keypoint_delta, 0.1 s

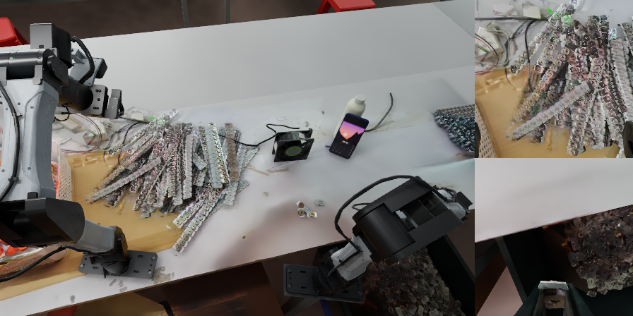R 460 799 283, -2 100 8, 100 2 -1, 16. L -319 519 501, 4 87 49, 100 0 -9, 98. Camera 842, 2 82 57, 100 -3 0

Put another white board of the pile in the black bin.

R538515484517500515503499504 L500500500500500500500500500
